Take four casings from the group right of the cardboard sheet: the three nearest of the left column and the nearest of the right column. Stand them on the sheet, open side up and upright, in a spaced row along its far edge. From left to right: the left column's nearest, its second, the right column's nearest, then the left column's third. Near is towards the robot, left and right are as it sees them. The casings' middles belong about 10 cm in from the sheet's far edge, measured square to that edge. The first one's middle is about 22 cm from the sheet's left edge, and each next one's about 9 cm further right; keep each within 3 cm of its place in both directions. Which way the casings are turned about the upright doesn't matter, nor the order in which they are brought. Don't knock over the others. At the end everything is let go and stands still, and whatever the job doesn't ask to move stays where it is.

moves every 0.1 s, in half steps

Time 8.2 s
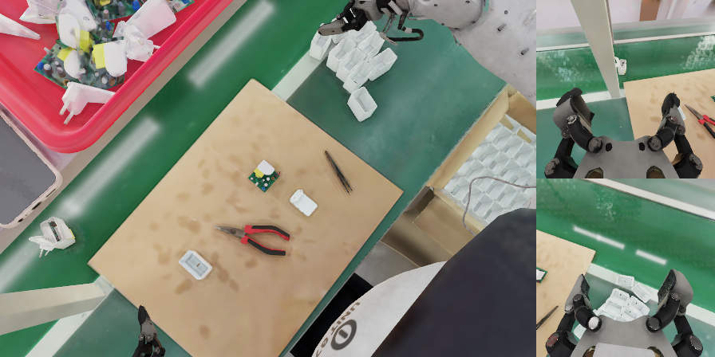C579 R532680375423558529535500594121e631651297 L438676226437526573576499565120e533654123

Re503496503
R500498497497500497500e508482512
R502498493493500493500e514462523
R503498489489500488500e518444533
R503502483485500484500e517426541
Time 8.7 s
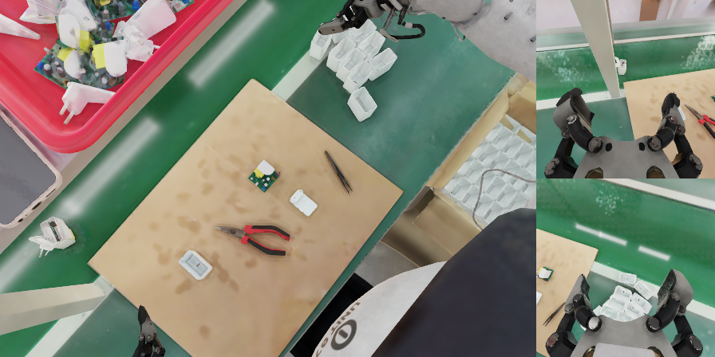C579 R532679374427563526536504593121e633642302 L438676226437526573576499565120e533654123

R503508477482500478500e513410548
R506514469479500473500e504396551
R511522462477502467500e495388552
R518530455475506463500e479382550
R525536451474508458500e465380547
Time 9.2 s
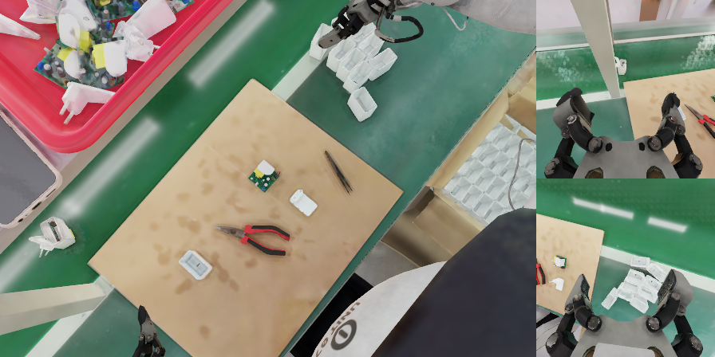C579 R535684366447584512544515589121e632616314 L438676226437526573576499565120e533654123

R531540446476510454500e448384544
R538540444477512453500e435388537
R547534444480514453500e429398529
R551528449486514453500e422412522
R552526450487512454500e420426515
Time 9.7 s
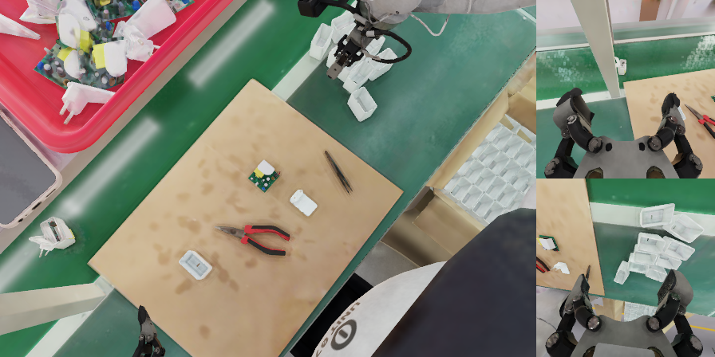C579 R545692352485599499561510579121e616590323 L438676226437526573576499565120e533654123

R546520456490512460500e425442511
R540514464492512466500e436456506
R532508472495508474500e450470503
R520506483499504484500e470482501
R510504493499500493500e489494500
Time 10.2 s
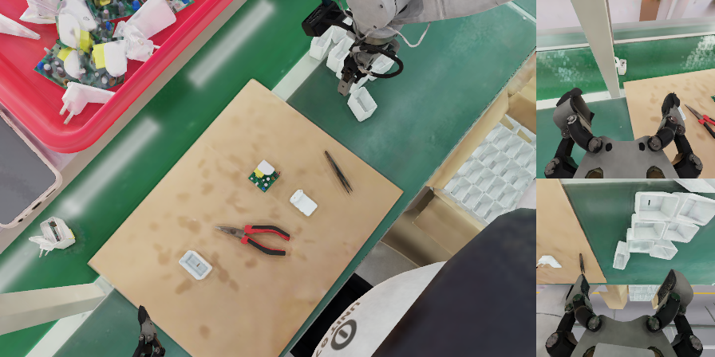C579 R552694345507600495568499573121e603581324 L438676226437526573576499565120e533654123

R503502497
hold
hold
hold
hold
R510506488507512504460
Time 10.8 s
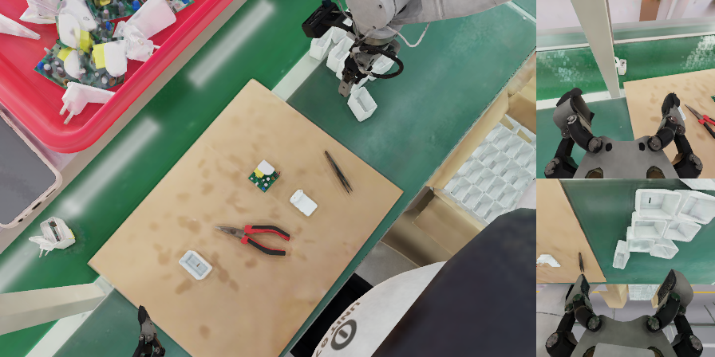C579 R553695345507600496570498572115e605582323 L438676226437526573576499565120e533654123

R520512475514522512460
R534518454518532516460
R537520446522540520460
R530518444517532520460
R521512452512526516460
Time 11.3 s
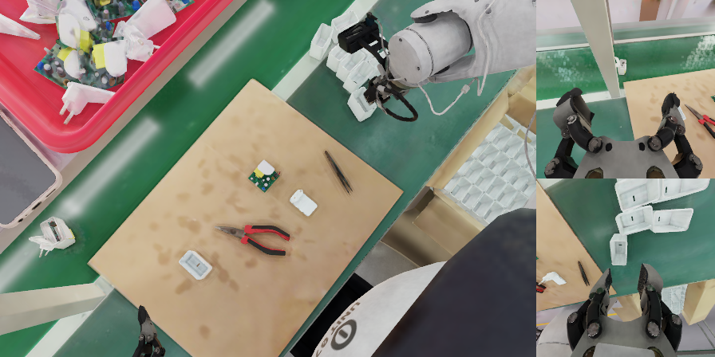C579 R562699335495599514588498548040e624587317 L438676226437526573576499565120e533654123

R510504476507514507471
R502500487500502503485
R497498500501500501495
hold
hold
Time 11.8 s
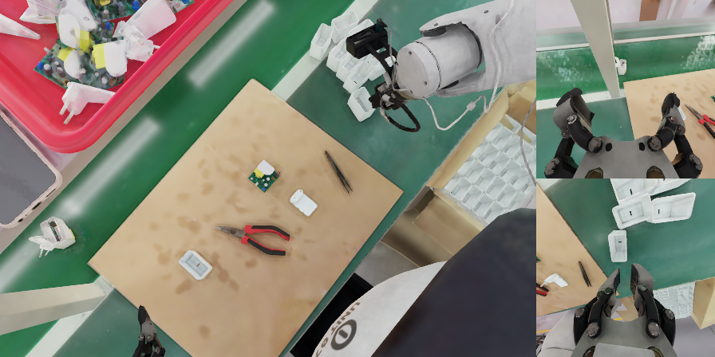C579 R562700333493599516589499545018e627588316 L438676226437526573576499565120e533654123

hold
R494506511
R490512524500498500500
R488524531500496500500
R488534528499494501500
R494540514e487532515
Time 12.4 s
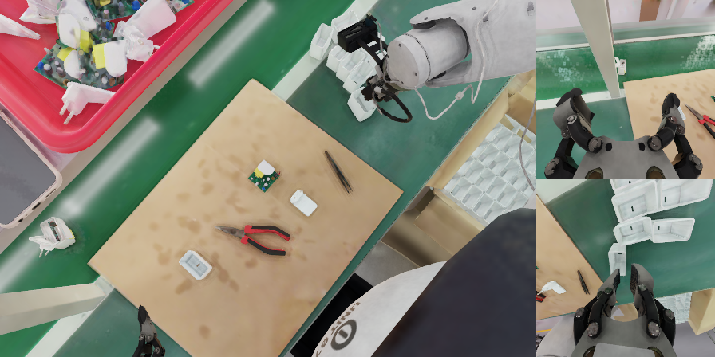C579 R559704339492598516588500548018e626594318 L438676226437526573576499565120e533654123

R500540503e488528514
R503536497
R503532497
R501526499
R503520497
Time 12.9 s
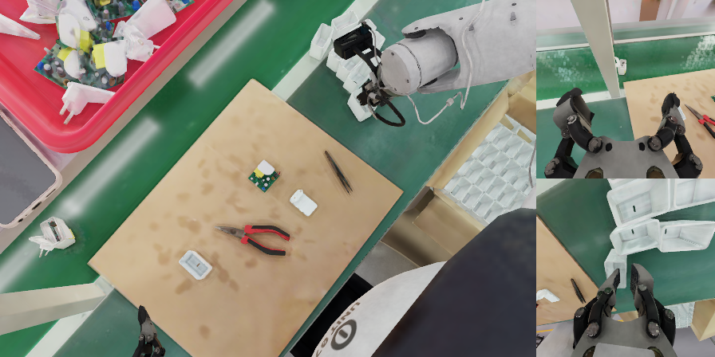C579 R559712339492598515587500548018e625600320 L438676226437526573576499565120e533654123

R503512500e491500505
R503506500e491494505
hold
hold
R501500499499500499483
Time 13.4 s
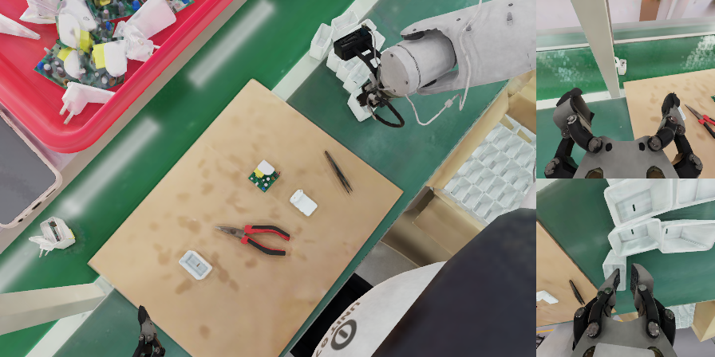C579 R560713339492599515588500548012e624600320 L438676226437526573576499565120e533654123

R501500499499500499483
R500500503500500500493
hold
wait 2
R500492500
R500482500
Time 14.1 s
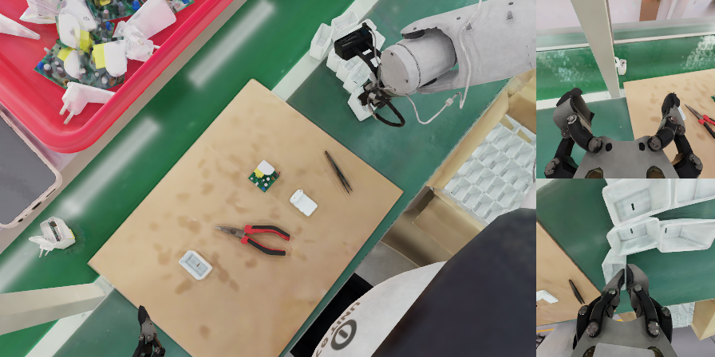C579 R560712339492599515588500548002e624599320 L438676226437526573576499565120e533654123

R497466500
R497454500
R496442501
R496436501
R494444503e490442487
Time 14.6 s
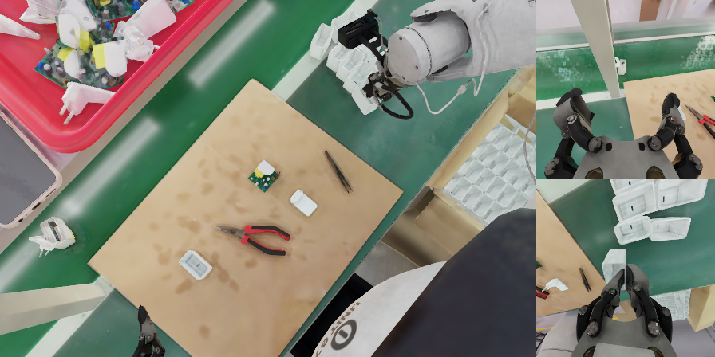C579 R559700339492599514588500548002e624589318 L438676226437526573576499565120e533654123

R493456501e489454488
R497478500
R499492499
hold
hold
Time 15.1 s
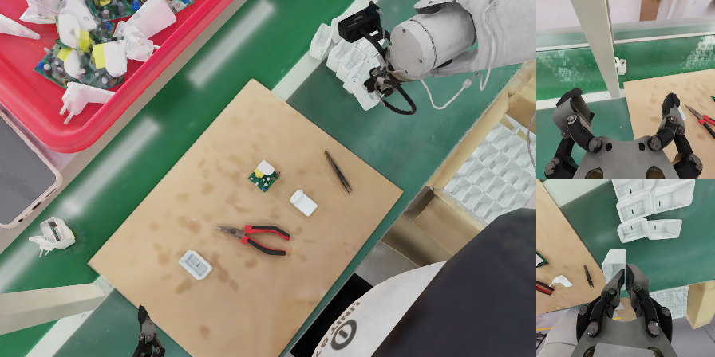C579 R559696339492599515588500548002e622584317 L438676226437526573576499565120e533654123

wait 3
R481500485
R461500474500502500499
R432502452499506501499
R415502440499508501499e441538542
R397504424499510501499e401520547
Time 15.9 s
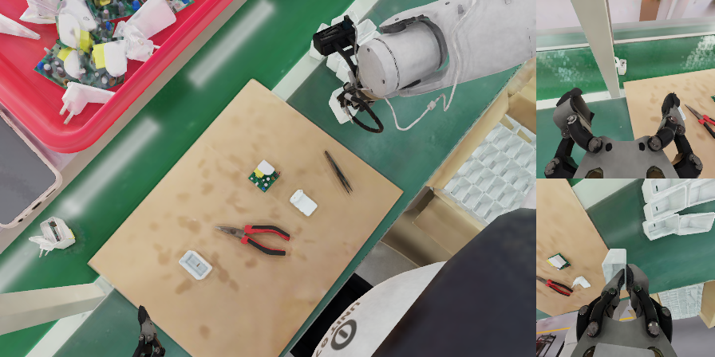C579 R544694330493598516591500541002e614590323 L438676226437526573576499565120e533654123

R393506420500510497499
R387508414496510498499
R389504421499512499499
R387502422501514499499e333476490
R387504422501514499499e327460463
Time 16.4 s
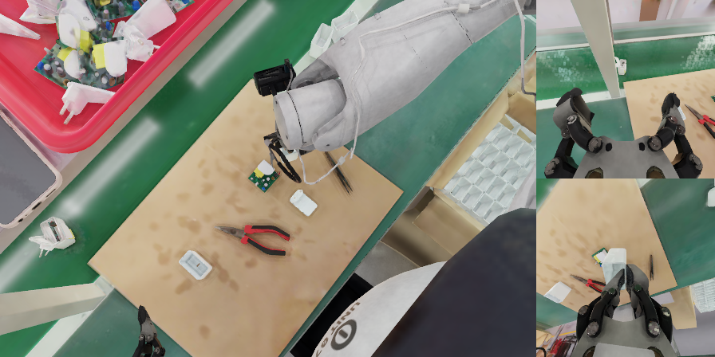C579 R516695309496599515596500527002e577588326 L438676226437526573576499565120e533654123

R384500431504512499499
R384498428503514500499
R387502428501512501499e370482422
R391504430501510501499e380486412
R401508443503510500499
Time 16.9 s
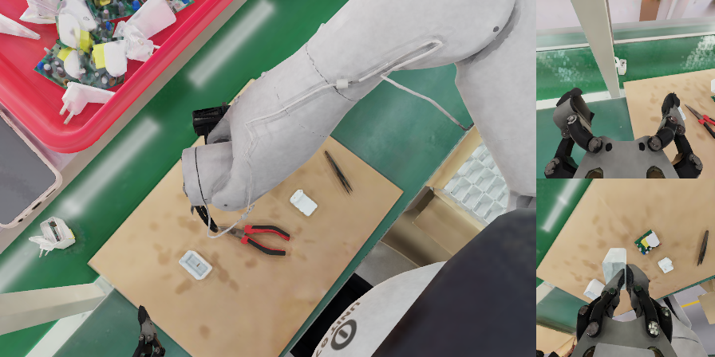C579 R490695292499599516599499516002e544583311 L438676226437526573576499565120e533654123

R406516445501508501499
R425530450
R436536456e441532435
R458546468e453530445
R471552484
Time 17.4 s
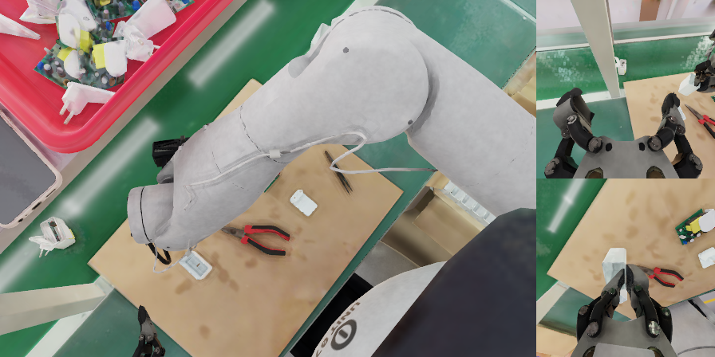C579 R472702280498599517599500512002e528591296 L438676226437526573576499565120e533654123

R489550494
R497544497
R500532500
R501524499e490506484
R500512500e492498486
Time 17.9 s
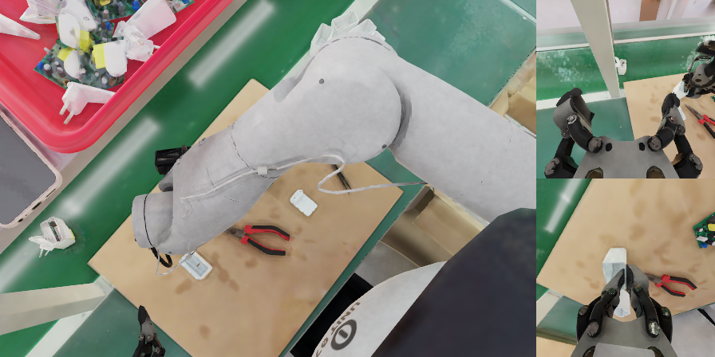C579 R471712279499599516599499512002e525597292 L438676226437526573576499565120e533654123

R500502506
R498498504
hold
hold
R499500501500502500516
R499498501500502500516
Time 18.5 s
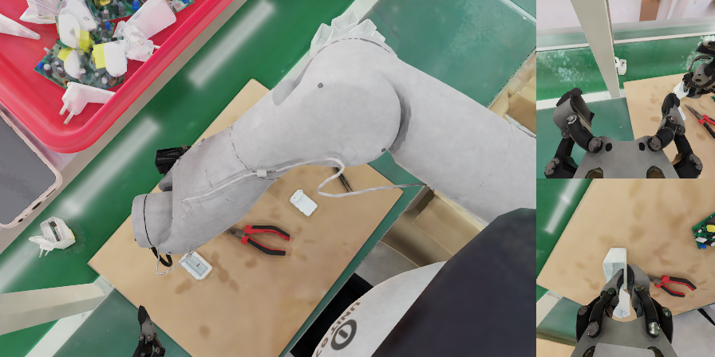C579 R471712279499599517599499512005e524597292 L438676226437526573576499565120e533654123

R499486501500500500512
R499474501
R503452503
R507436507
R536440532501508501500
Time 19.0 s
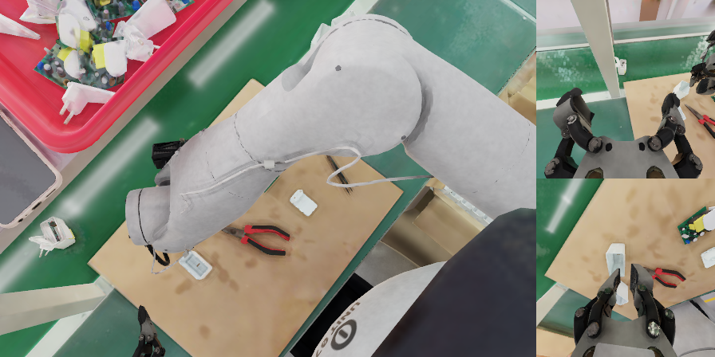C579 R472702280499599517599499511017e528589294 L438676226437526573576499565120e533654123

R565450557503518500500
R592472576503526497500
R600486582503530500500
R608498585503536497500e564462547
R608500585503538497500e564470544
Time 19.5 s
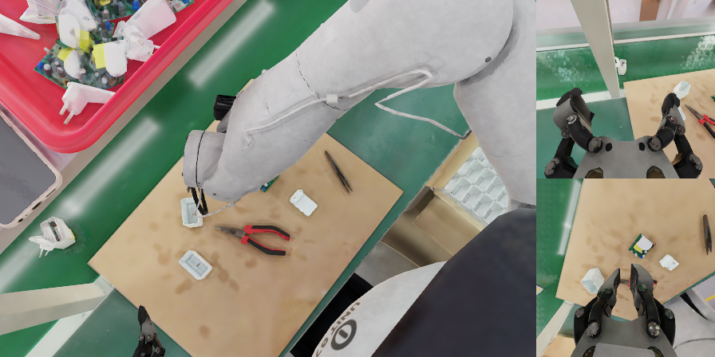C579 R496697299504598518599499484017e542577305 L438676226437526573576499565120e533654123

R607502586504540499500
R608502582503544497500
R608502582503544497500
R606502582503544497500
R607502580503544497500e594506549
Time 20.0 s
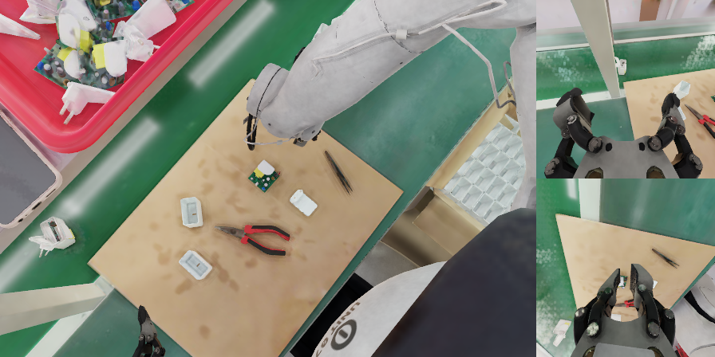C579 R523698319513597518585498447017e561574316 L438676226437526573576499565120e533654123

R606502582504544499500e602512546
R606506579501542499500
R606504579501540499500
R603502579503534500500
R597502576503530500500e596516514
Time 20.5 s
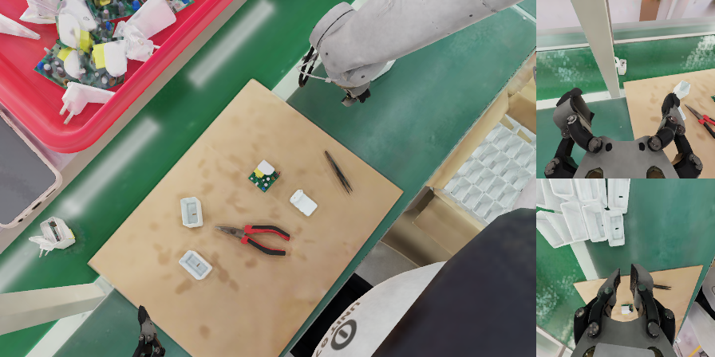C579 R550699339520597515563499422017e583575323 L438676226437526573576499565120e533654123

R582502566500524500500e583520509
R568504554500518500500
R550502541501510501500
R537500531
R518500516
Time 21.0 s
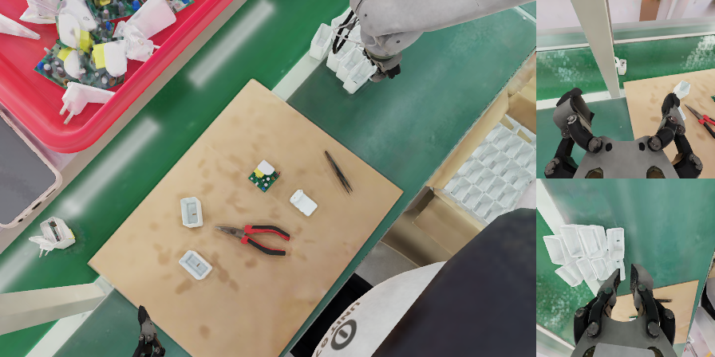C579 R564699350521597513554500416017e597578324 L438676226437526573576499565120e533654123

R506500506
hold
hold
R512506510
R524510519
R532520522
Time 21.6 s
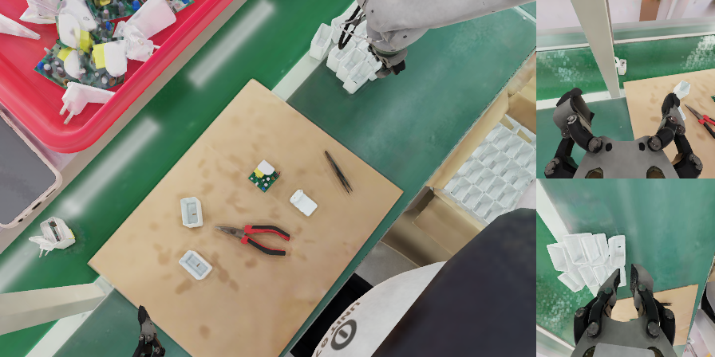C579 R567701353521597514554500416017e599579324 L438676226437526573576499565120e533654123

R532530525
R524538513
R514542503
R504538499
R501534499
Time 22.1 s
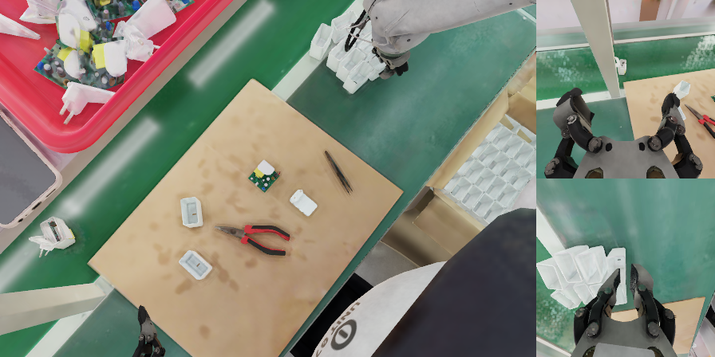C579 R570709356521597514554500416017e598585326 L438676226437526573576499565120e533654123

R500526500
R501520499
R500510500
R500504500
hold
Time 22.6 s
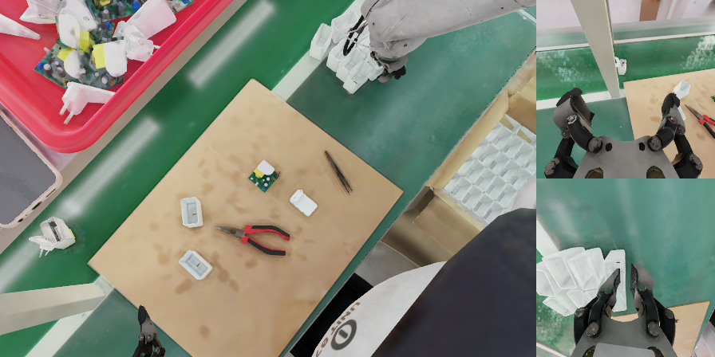C579 R570713355521597513554500416017e597587327 L438676226437526573576499565120e533654123

hold
R500502500500500500483
R500502500500500500483
R500500500500500500494
hold
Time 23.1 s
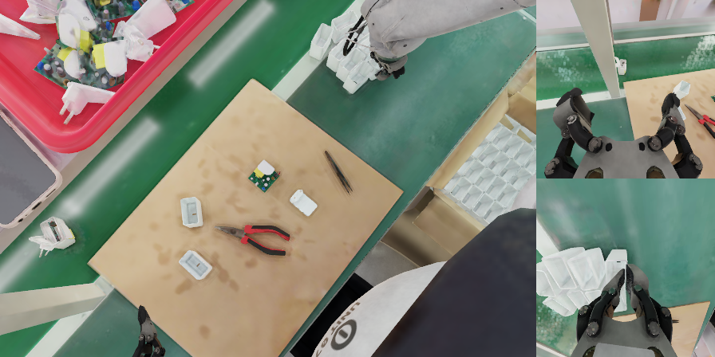C579 R570713355521597513554500416002e597587327 L438676226437526573576499565120e533654123

hold
hold
R500492500
R500482500
R500466500
R500456500
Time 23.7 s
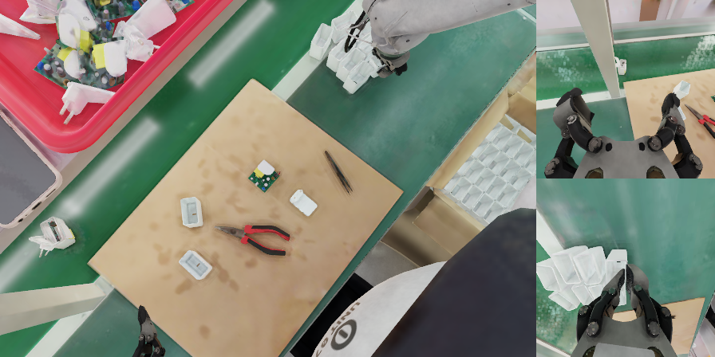C579 R570708355522597513554499416002e599584326 L438676226437526573576499565120e533654123

R497444500
R497438500
R494446500
R493456498
R496476498
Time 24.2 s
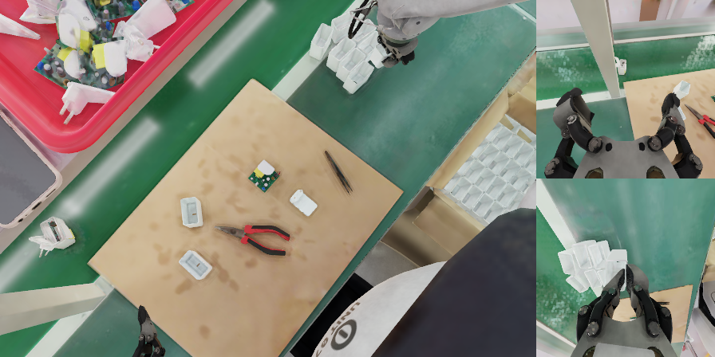C579 R569696355521597513554500416002e602577322 L438676226437526573576499565120e533654123

R499492501
hold
hold
R483500488499494499499
R464498477500488500499
R436498459500476500499
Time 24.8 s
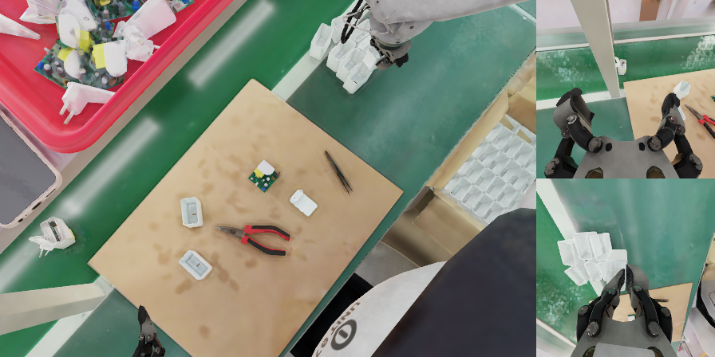C579 R564695352520597515559500419002e599576322 L438676226437526573576499565120e533654123

R421500449500468500499
R404500440500456500499
R398502434499448499499
R397502433499444499499
R402502435499444499499
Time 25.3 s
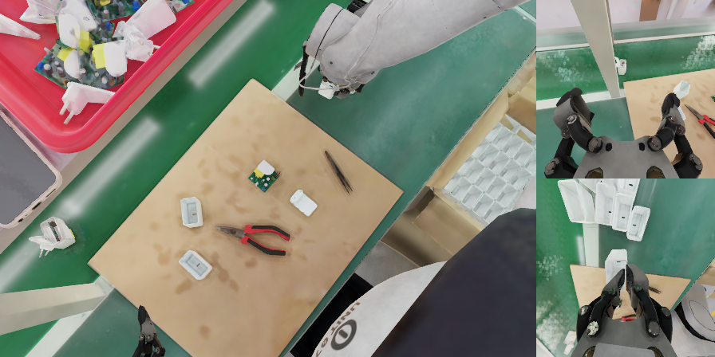C579 R542695340514597522584500446002e585574322 L438676226437526573576499565120e533654123

R405500436499444499499
R405500438500444500499
R404504437500448500499
R402508435499450499499
R408514441500458500499
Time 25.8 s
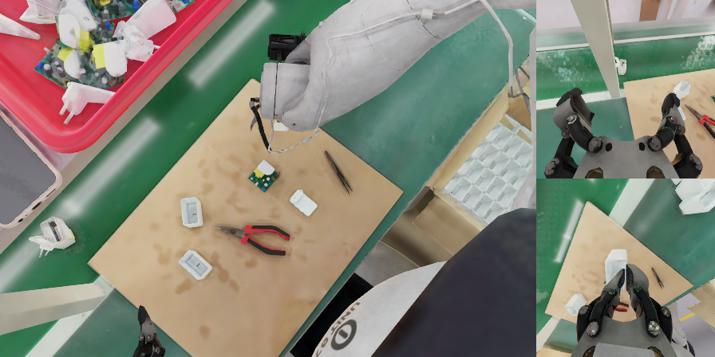C579 R515695324501597526600500496002e565576319 L438676226437526573576499565120e533654123

R418520446500466500499e420512471
R433532453499476499499e424518470
R440538463500484500499
R460546475500494500499
R475550482
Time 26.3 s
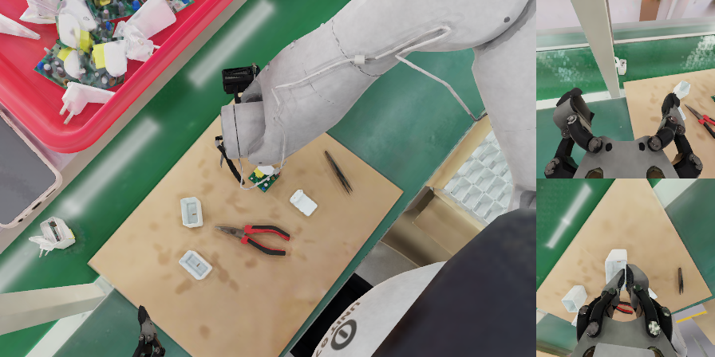C579 R500704315497597526599500512002e549582314 L438676226437526573576499565120e533654123

R492546491
R497540494
R500530500
R503522500
R500510500
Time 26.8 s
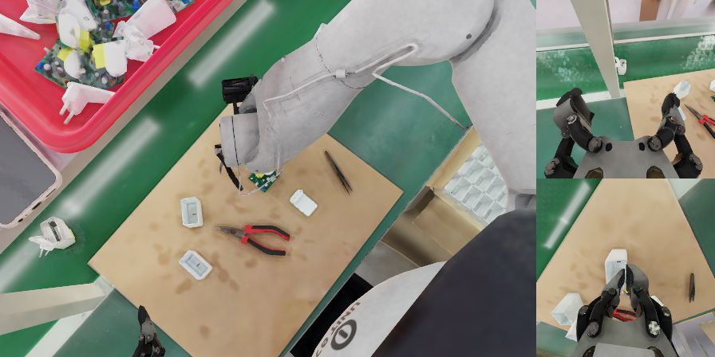C579 R499712314497597525599500511002e546588314 L438676226437526573576499565120e533654123

R500504500
hold
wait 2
R500500500500500500516
R500498500500500500516
R500486500500500500512
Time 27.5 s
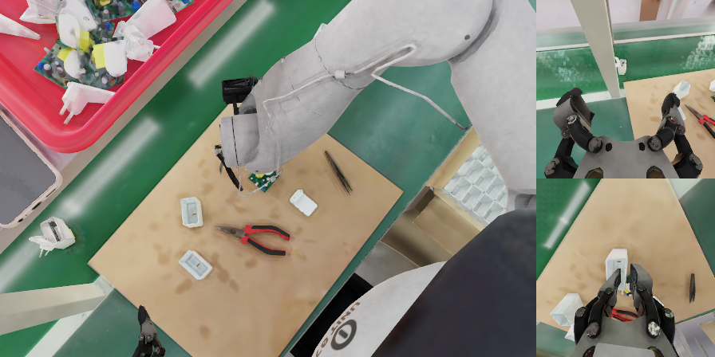C579 R499712314498597525599499511015e546587314 L438676226437526573576499565120e533654123

R500472500
R504448504
R510430507500502500500
R545438529501522501500
R581456547500538503500
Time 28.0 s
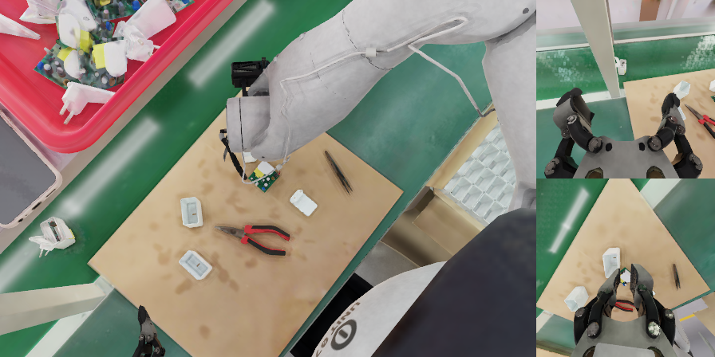C579 R506699317500597526600500501016e554579315 L438676226437526573576499565120e533654123

R602480558500550500500
R599492557500556500500
R596500555500556500500
R595502553500558500500e556490513
R596504555500558500500e559492513
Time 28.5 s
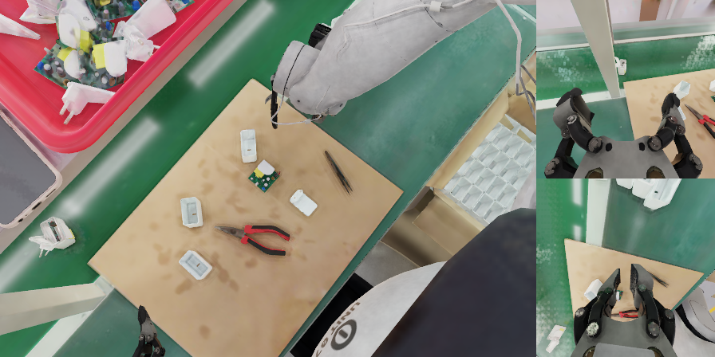C579 R531699331513597522588500452016e571575320 L438676226437526573576499565120e533654123

R599502557500556500500
R591504552500546500500
R581502547500536500500
R559500535500522500500
R542500526501510501500
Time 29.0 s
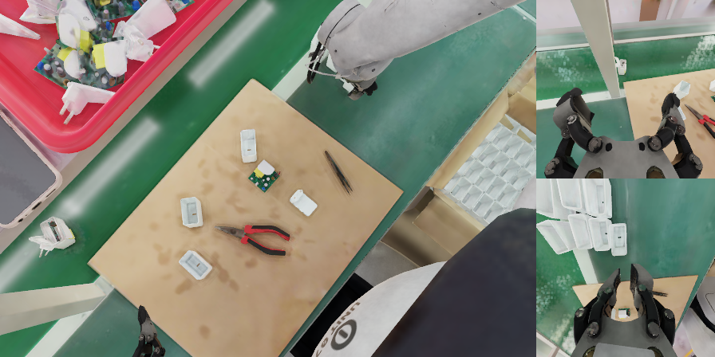C579 R551700342519597518569499427016e584575323 L438676226437526573576499565120e533654123

R520500512e531506504
R507500502e518506505
hold
hold
hold
R508504509
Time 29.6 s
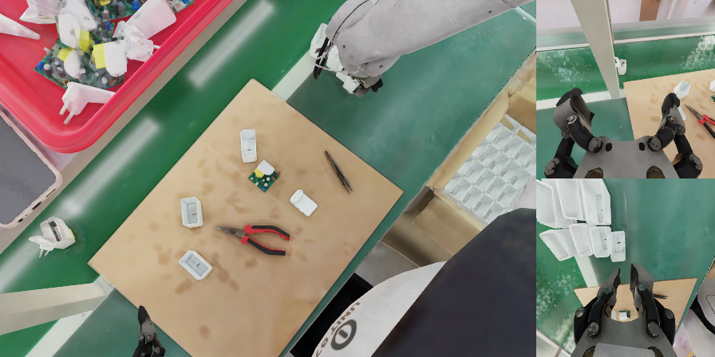C579 R553700343519597518568500427016e588576323 L438676226437526573576499565120e533654123

R519508520499498501500
R529520528499496499500
R530528529500496500500
R522538517
R514542506
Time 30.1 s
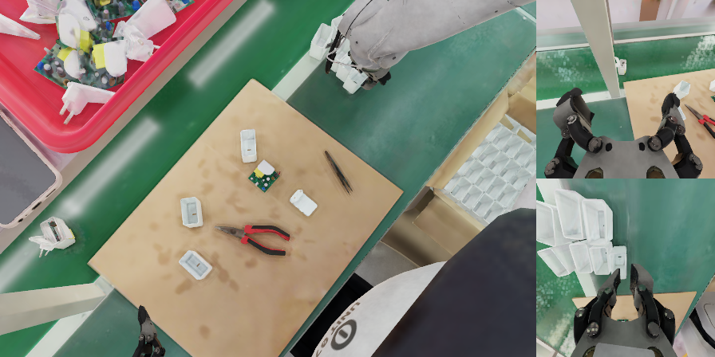C579 R558706349518597518570500429016e590580325 L438676226437526573576499565120e533654123

R506538500
R501534499
R501526499
R501520499
R500510500
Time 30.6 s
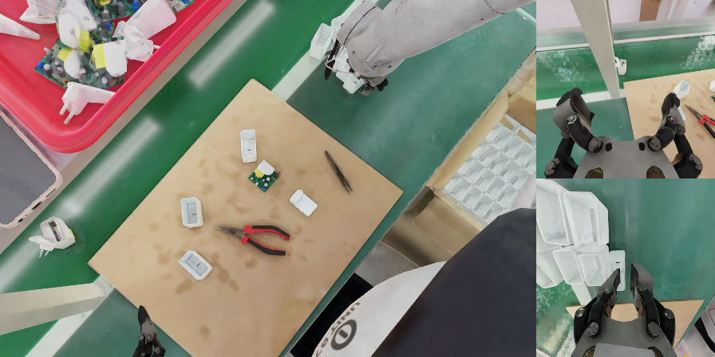C579 R559712349518597518570500429016e588585327 L438676226437526573576499565120e533654123

R500504500
hold
hold
R497502500500500500484
R497500500500500500484
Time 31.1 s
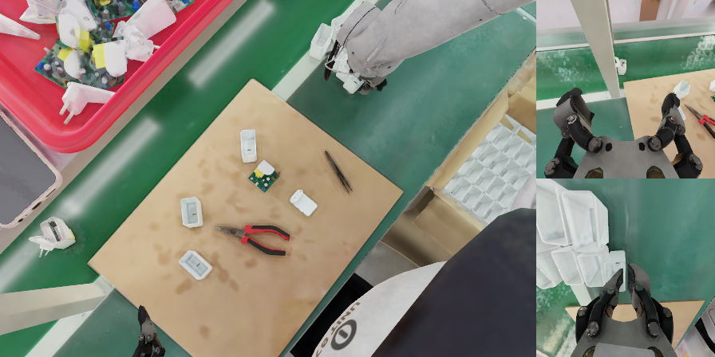C579 R559713349518597518570500429004e588585327 L438676226437526573576499565120e533654123

R500500500500500500493
hold
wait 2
R500492500
R500482500
R500466500
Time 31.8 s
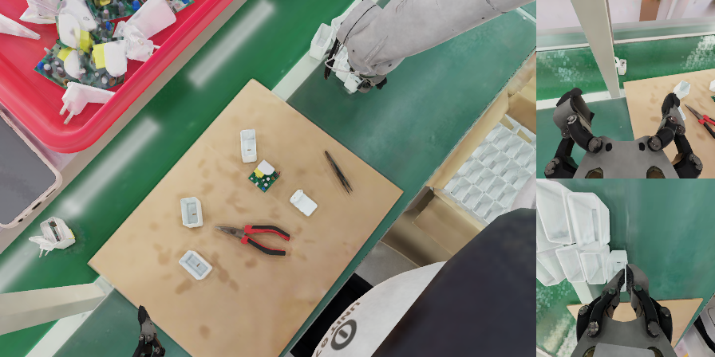C579 R559710349518597518570500429002e589583326 L438676226437526573576499565120e533654123

R500456500
R497444500
R496436498
R496446498
R493458498
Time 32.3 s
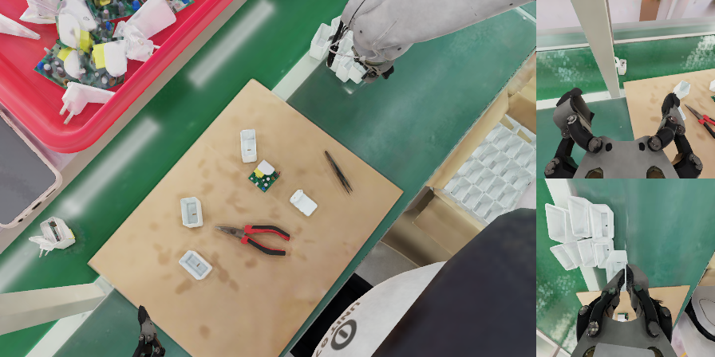C579 R558697348518597517570500429002e593575323 L438676226437526573576499565120e533654123

R497478497
R499492501
R501498499
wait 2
R483498485500496500499
R462496472500492500499
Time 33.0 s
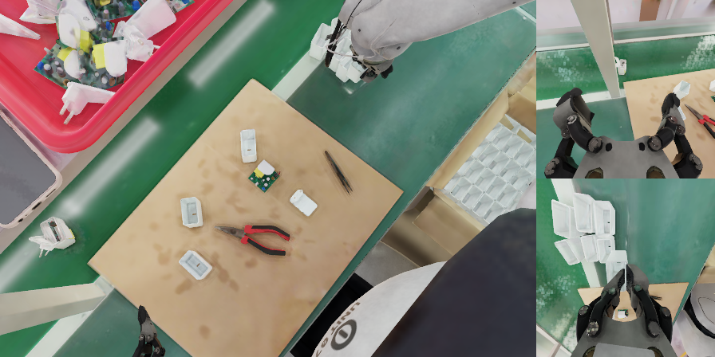C579 R556695347518597518571500430002e591574322 L438676226437526573576499565120e533654123

R433498450500482500499
R415498437499474499499
R400498424499464499499
R392496418500458500499
R389496413500454500499
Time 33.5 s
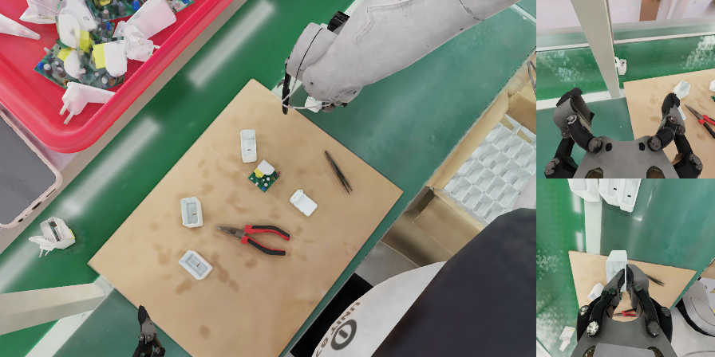C579 R532694330512597523588500453002e574572319 L438676226437526573576499565120e533654123

R389498415499452499499
R389498415499450499499
R387496417500450500499
R390496417500454500499
R391498421499460501499
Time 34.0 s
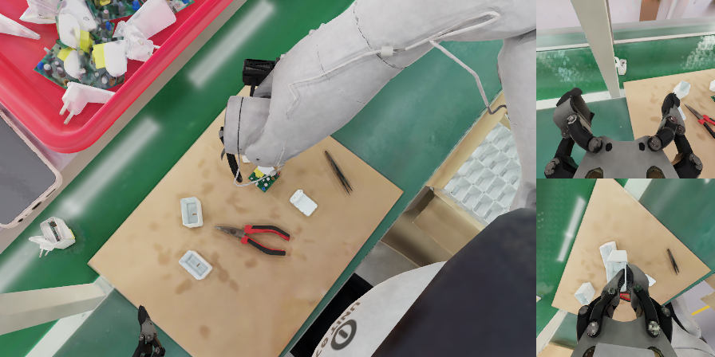C579 R504692310502597526600499494002e552574311 L438676226437526573576499565120e533654123

R401504428499468501499
R411512433500474500499e428518450
R433536448500482500499e432528455
R450554462500488500499
R475564480
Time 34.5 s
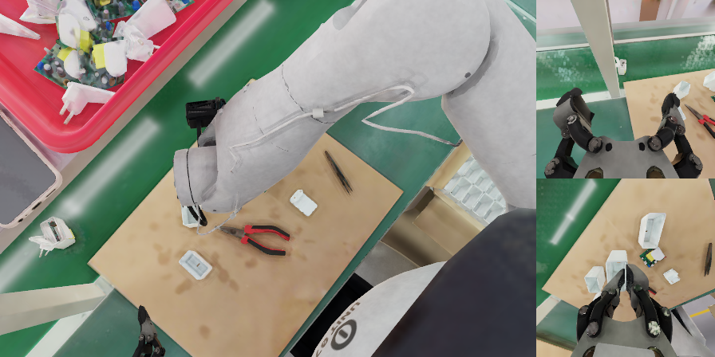C579 R485700297497597526599500512002e537581302 L438676226437526573576499565120e533654123

R490564490
R500556497
R501548499
R501534499
R501522499
